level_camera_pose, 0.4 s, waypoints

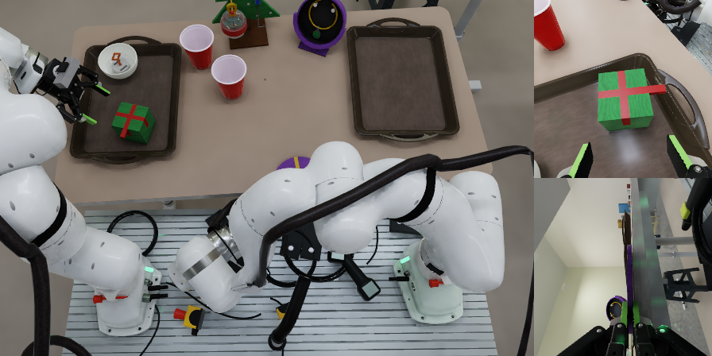R 22 1100 394, 76 0 65, 0 100 0, 7. L -456 1011 616, 65 74 -17, -24 -1 -97, 88. Camera 1105, -1 93 38, 100 1 0
R506775349576500565500600500007 L386753404565574483476499403088

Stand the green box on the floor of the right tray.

R506761348576500565501600500000 L395763402564575484476499403087
